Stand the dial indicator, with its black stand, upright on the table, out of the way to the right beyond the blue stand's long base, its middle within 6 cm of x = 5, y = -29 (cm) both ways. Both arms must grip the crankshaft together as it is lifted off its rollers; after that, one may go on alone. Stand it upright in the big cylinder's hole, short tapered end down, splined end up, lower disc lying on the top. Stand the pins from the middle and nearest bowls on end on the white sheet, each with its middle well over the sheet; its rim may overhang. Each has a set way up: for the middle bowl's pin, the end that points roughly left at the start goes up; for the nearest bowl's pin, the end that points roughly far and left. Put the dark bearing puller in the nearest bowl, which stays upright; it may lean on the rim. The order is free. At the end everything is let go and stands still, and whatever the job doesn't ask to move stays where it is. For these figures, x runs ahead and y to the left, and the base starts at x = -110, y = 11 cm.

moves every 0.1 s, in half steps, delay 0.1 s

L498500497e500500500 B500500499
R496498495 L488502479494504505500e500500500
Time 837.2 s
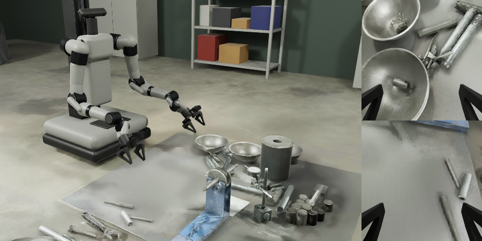C520 R450689632552567446443481420089e362636710 L529692745565568467440520423089e430636807

R498498494 L478504462486508508500e500500503
R499498496 L463508445480512510500e500498507
R498498497 L450510430474516516500e500498507
L437512427471520518500e500498510
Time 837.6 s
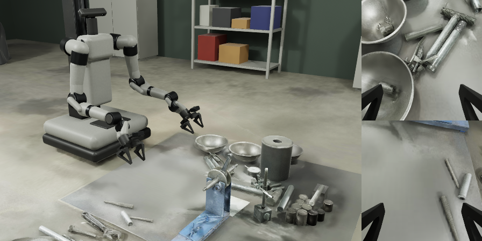C520 R450689632552567446443481420089e362636710 L525692738560567456435509424089e431636808

L428510424468520521500e499498513
L416508420464520526500e499498516
L408504423461520528500e500498517
L404498428459518532500e500496517
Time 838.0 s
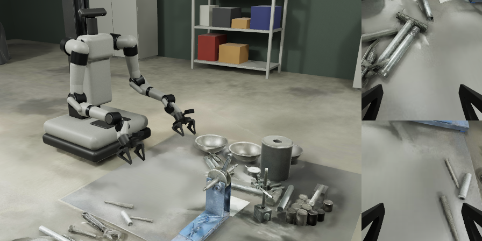C520 R450689632552567446443481420089e362636710 L511693722542561433426481435089e431636810

L399494435459516535500e500496520
L402486442457512536500e500496520
L406482452458510538500e500496520
L413480464459506539500e500494520
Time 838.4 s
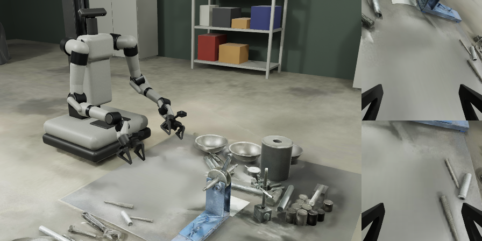C520 R450689632552567446443481420089e362636710 L489689708520542411431441457089e431635815

L420478474459502539500e499494523
L429478484462500540500e499494523
L443484496468496541500e498494521
L456486504469490539500e500494520
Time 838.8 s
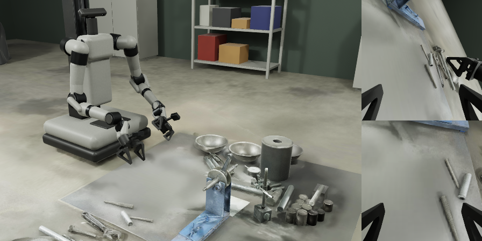C520 R450689632552567446443481420089e362636710 L476684704512522403449418475089e431634819

L464492508471488538500e500492520
L472502515477486536500e498492518
L484506522482484533500e498494518
L489510525483484532500e500494517
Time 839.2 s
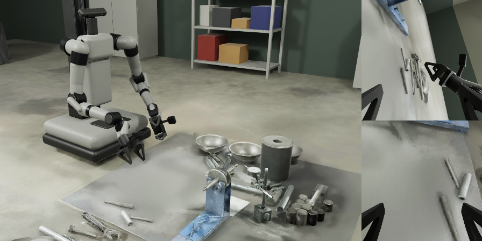C520 R450689632552567446443481420089e362636710 L471682706518507402475404489089e431632823

L491514526487484529500e499494516
L494518526490484524500e499494513
L495518524492486520500e498494511
L495518521496490515500e499496508
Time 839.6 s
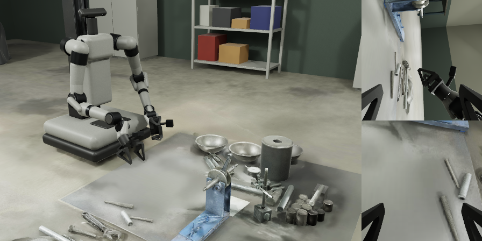C520 R450689632552567446443481420089e362636710 L470684712529502404495400496089e431631826

L496514515498492511500e499498506
L496508508499494508500e500498503
L494504502e498500501
L493498497
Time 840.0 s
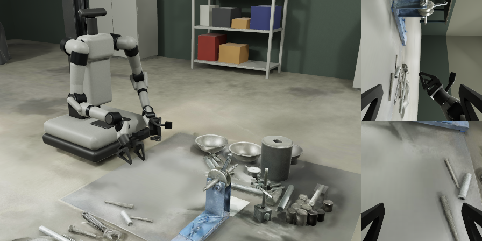C520 R450689632552567446443481420089e362636710 L470687715534504406502400496089e431630827

L495498496
L496500498
L495498496
L495498496
L496500498
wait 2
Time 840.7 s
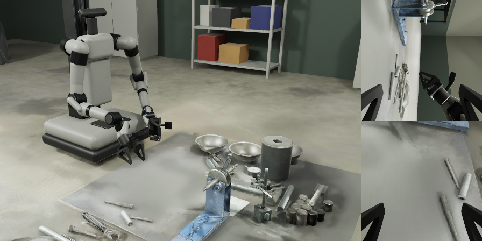C520 R450689632552567446443481420089e362636710 L470687715534504406502400497089e431630827

R500498503498498501500 L499498498499500498494
R499496506498496504500 L499500498500500500494
R495494511496490508490 L500500500500502500489
R494496519495486511490 L500500500500502500492
R489494525493480515489 L500500500500500500489
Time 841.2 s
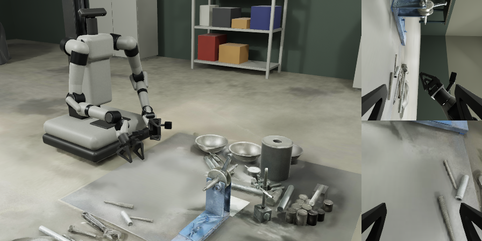C520 R449687633552567447448476418079e359635708 L470687715533503406502400497075e431630827

R485494531491478519495 L500500500500500500493
R483492534490474520492 L500500500500500500489
R481490536489470523495 L500500500500500500493
R479490535489470523492 L503500500500500500489
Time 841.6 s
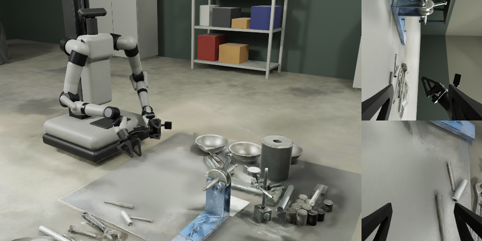C520 R447685639552570452467464413069e351633704 L470687715533503406502400497060e431630827

R480486534489470523494 L501500502500500500493
R480486534488470524493 L500500500500500500489
R480486534488470524500 L500498500500500500493
R484478529486472522494
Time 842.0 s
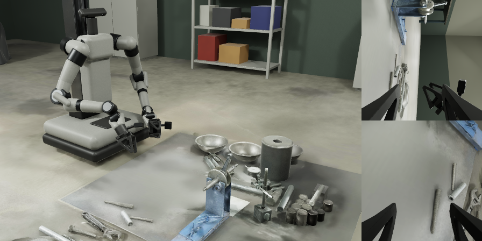C520 R443683648550575457493454411060e343627697 L470687715533504406502400497045e431630827

R485474528486472522500
R487476529486470522494
R484478526486470522500
R484478526486470522495
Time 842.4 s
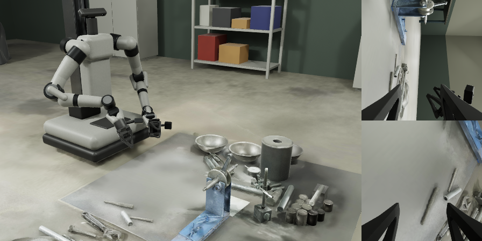C520 R440680654548578460515448416054e339619690 L470687715533504406502400497045e431630827

R485476528485470521500
R487474527487472519494
R486476522488474518500
R493480510491484511500
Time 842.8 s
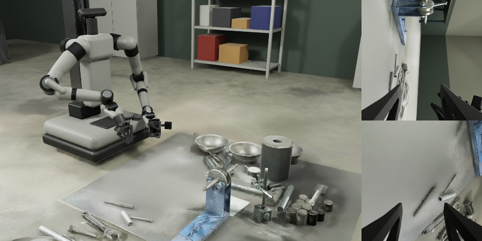C520 R437676661544582464540446426047e338609684 L470687715533504406502400497045e431630827

R496484508493486510500
R495488514494486512500
R495486514493486510500
R498486504494492505500
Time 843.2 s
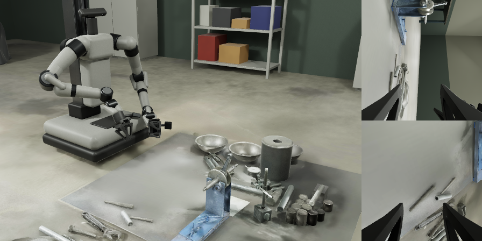C520 R436674664541584464552446434046e338603681 L470687715533504406503400497045e431630827

R497490507496492505500
R495492511496490508500
R497490512496490508500
R499488506496492505500
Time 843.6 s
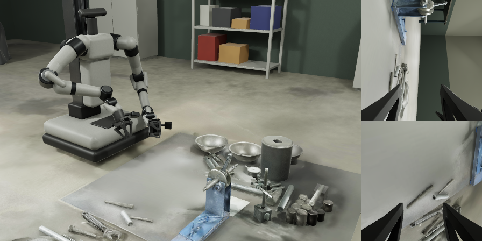C520 R435673667540585465559447440046e339599679 L470687715533504406503400497045e431630827

R498490504496494505500
R500496503
R501496502
hold
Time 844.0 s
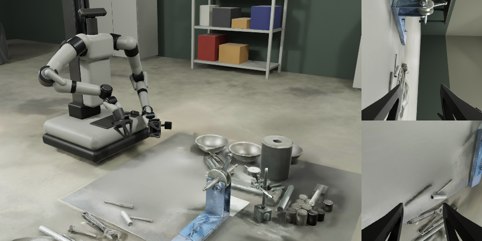C520 R434672667539585464562447442046e339597679 L470687715533504406503400497045e431630827

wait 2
B505498500
B509497501
B514495501
B517494501
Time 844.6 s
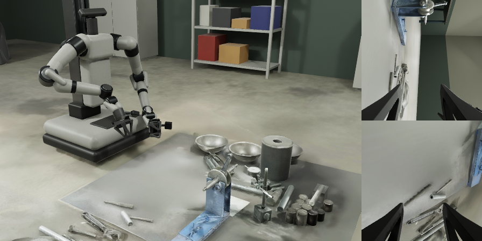C520 R435671666539585464562447442046e340597677 L471687714533504406503400497045e432630826

B518494501
B518493501
B518493502
B518493502
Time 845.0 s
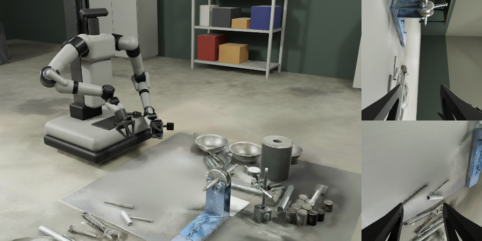C520 R438671662539585464562447442046e343597674 L473687710533504406503400497045e435630823

B518494502
B518494502
B518494502
B518494501
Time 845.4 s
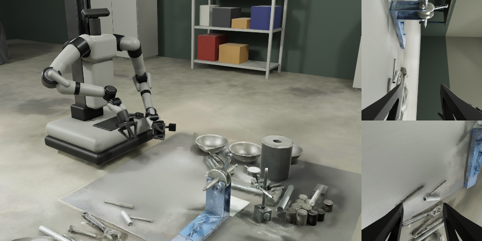C520 R442671658539585464562447442046e347597669 L477687706534504406503400497045e438630819

B518493501
B518493502
B518493502
B518494502
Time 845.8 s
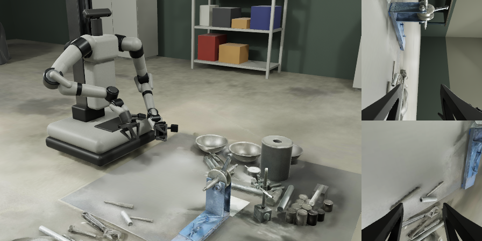C520 R445671654539585464563447443046e350597665 L480687702534504406503400497045e441630815

B518494502
B518494502
B518493502
B518493502
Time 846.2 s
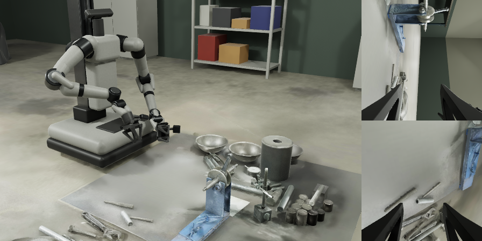C520 R449671651539585465563447443046e354597661 L484687699535504406503400497045e444630811

B518493501
B518494501
B518494501
B518494502
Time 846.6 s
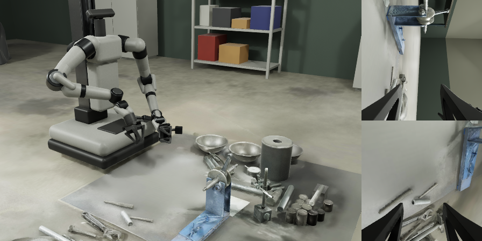C520 R452671647539585465563447443046e357597657 L487687695535504406503400497045e446630807

B518493502
B518493502
B518493502
B518494502
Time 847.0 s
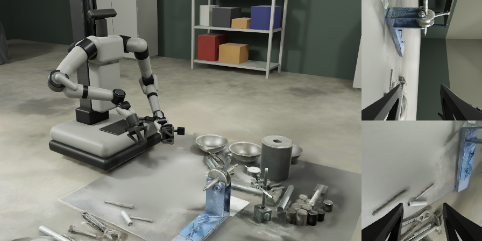C520 R456671643539585465563447443046e360597653 L490687692535504406503400497045e449630803

B518494502
B517494501
B517493502
B517493502
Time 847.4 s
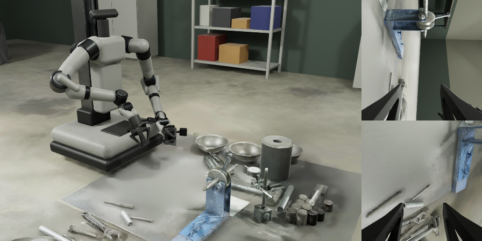C520 R459671640539585465563447443046e363597650 L493687688535504407503400497045e452630800

B518493502
B518494501
B518494502
B518494502
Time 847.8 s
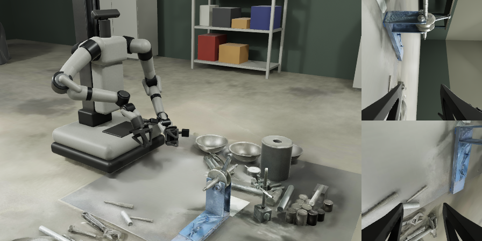C520 R462671636539585465564447444046e367597645 L496687684536504407503400497045e455630796

B518493502
B518493502
B518493501
B518494501
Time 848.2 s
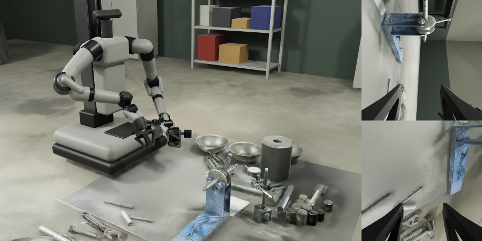C520 R466671632540585465564447444046e370597641 L500687681536504407503400497045e458630792

B518494502
B518494502
B518493502
B518493502
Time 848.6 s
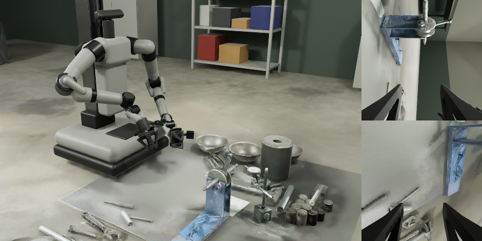C520 R469671628540585465564447444046e374597637 L503687677536504407503400497045e461630788

B518493502
B518494502
B518494501
B518494501
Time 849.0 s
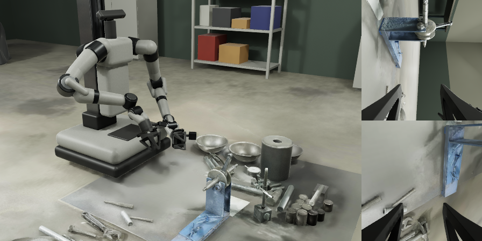C520 R473671624540585466564447444046e377597633 L506687674537504407503400497045e464630785

B518493502
B518493502
B518493502
B518494502
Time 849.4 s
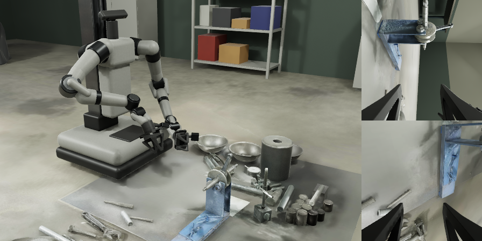C520 R476671621540585466564447444046e380597629 L509687670537504407503400497045e466630781

B518494502
B518494501
B518493501
B518493502
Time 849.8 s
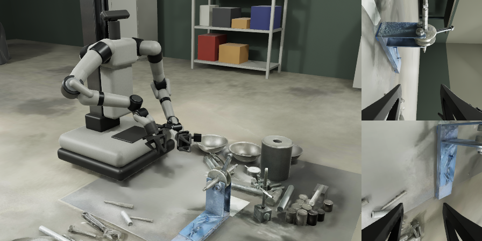C520 R480671617540585466564447445046e384597625 L513687666537504407503400497045e470630777

B518493502
B518494502
B518494502
B518494501
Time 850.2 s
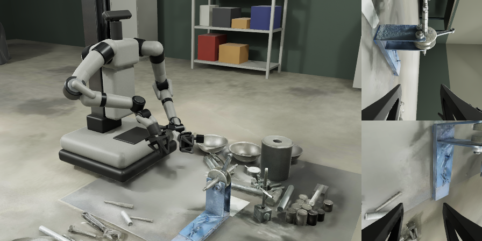C520 R483671614540585466565447445046e387597621 L516687663538504407503400497045e472630774

B518493501
B518493502
B518493502
B518493502
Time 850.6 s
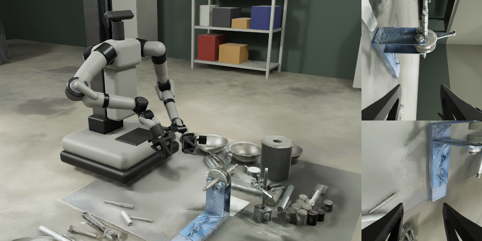C520 R487671610540585466565447445046e391597617 L520687659538504408503400497045e476630770

B518494502
B518494502
B518494502
B518493501
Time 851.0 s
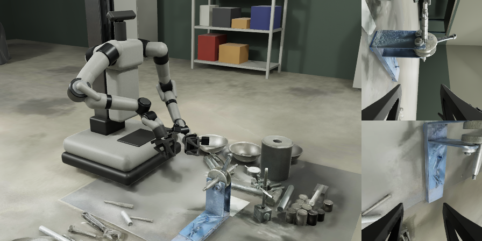C520 R490671607540585466565447445046e394597614 L523687656538504408503400497045e478630767

B517493501
B518493502
B518494502
B518494502
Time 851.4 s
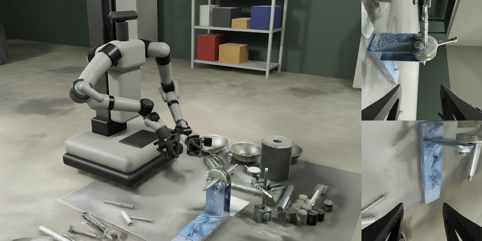C520 R493671603540585466565447445046e398597610 L526687653538504408503400497045e481630763

B518494502
B518493501
B518493501
B518493502
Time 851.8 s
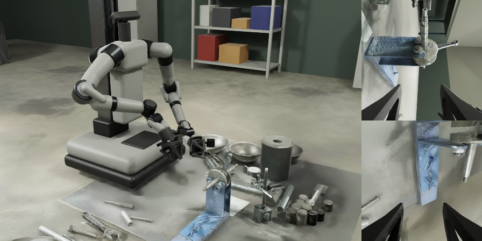C520 R497671599541585466565447446046e402597605 L530687649539504408503400497045e485630759

B518494502
B518494502
B518494502
B518493502
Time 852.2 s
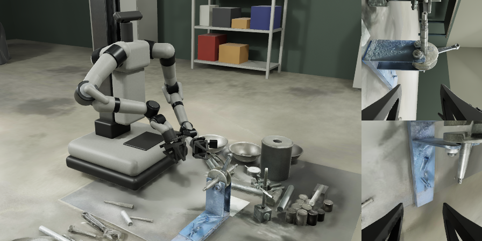C520 R501671595541585467566447446046e405597601 L534687645539504408503400497045e488630755

B518493501
B517493501
B517493502
B517494502
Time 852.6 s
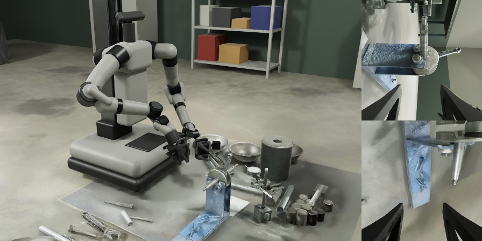C520 R505671592541585467566447446046e409597597 L537687642539504408503400497045e491630752

B518494502
B518494502
B518493502
B518493501
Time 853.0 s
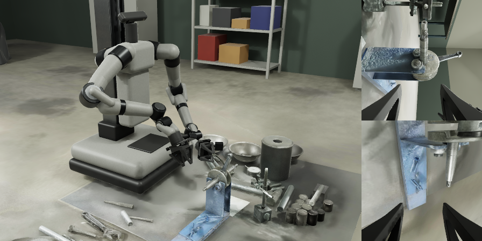C520 R508671588541585467566447446046e413597594 L540687638540504408503400497045e494630748

B518493501
B518494502
B518494502
B518494502
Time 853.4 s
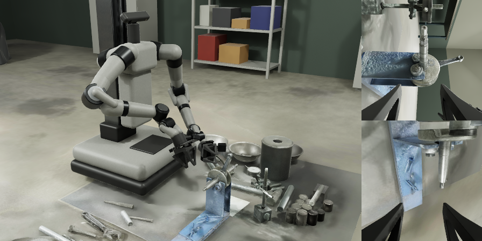C520 R511671585541585467566447447046e416597590 L543687635540504408503400497045e497630745

B518493502
B518493501
B518493501
B518493502
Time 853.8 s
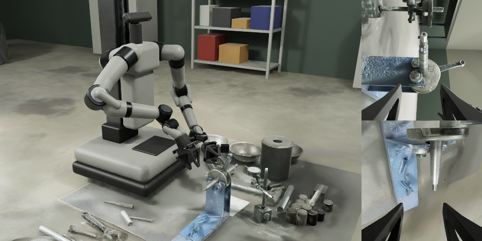C520 R515671581541585467566447447046e419597586 L547687632540504409503400497045e500630741

B518494502
B518494502
B518494502
B518493502
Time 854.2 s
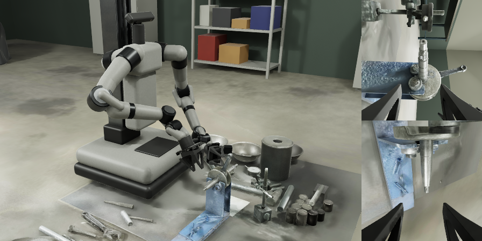C520 R519671578541585467566447447046e423597582 L550687628541504409503400497045e503630738

B513495501
B508496500
hold
hold
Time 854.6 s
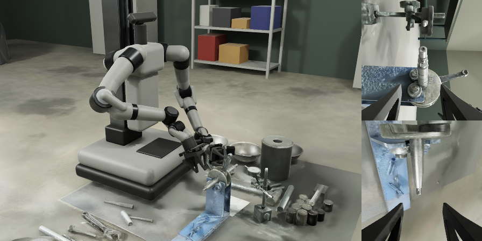C520 R521671575541585467567447447046e426597579 L553687626541504409503400497045e505630735

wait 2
R505510501504498502500 L505500492
R510518501506498506500 L507500484500498500500
R517532497508498509500 L511500472499496498500
R525536499509496511500 L517498462
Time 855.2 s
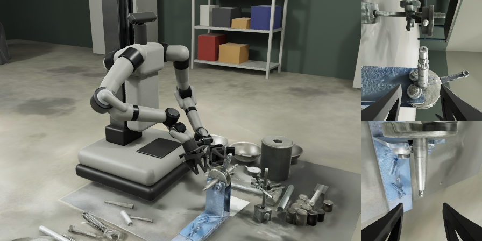C520 R522674575539587470569451446046e427598580 L553687624542503409503400498045e505631733

R527542498508496509500 L521498457502496499500
R527536495505496504500 L521496457
R520532498 L518496464
R514526496 L515498475
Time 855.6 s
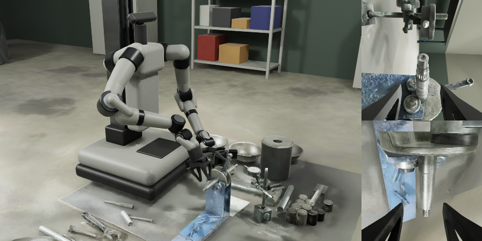C520 R526683574534591475573458446046e432602581 L556687615544503410504400498045e506633726

R512522493 L511500479
R509522495 L510500485
R507518496 L511500487
R507514496 L512500488
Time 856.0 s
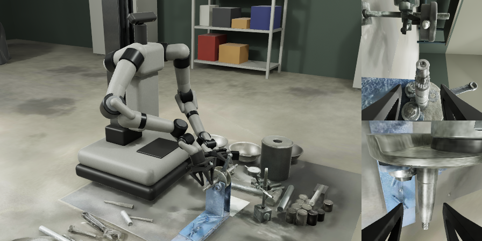C520 R528687573534591475573458446046e434605582 L557687612543503410504400498045e507634722

R505510497 L509500492
R505512497 L508500493
R507512496 L508500493
R506512494 L509500492
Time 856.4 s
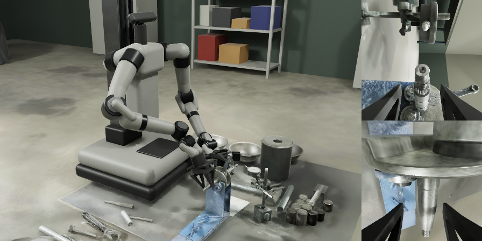C520 R529689573534591475573458446046e435606583 L558687611543503410504400498045e507634720

R505506497500500500460 L508500493501500497460
R503504498500500500460 L505500497501500497460
R502500499500500500470 L504500500502500499470
R499502498500500500483 L504502502502500499482
